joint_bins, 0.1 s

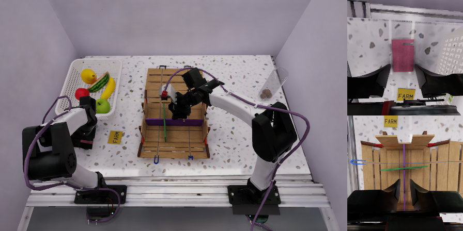R joints 35 107 81 -33 -36 -43, 312 15 112, 1 72 -69, 100 -2 0, 29. L joints 10 90 45 -41 -34 -83, 232 408 19, -3 57 -82, 100 7 1, 76. Camera -118 14 850, 50 0 -87, 0 -100 0

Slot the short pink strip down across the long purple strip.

128 128 128 128 128 128 88 128 129 128 128 128 128 222
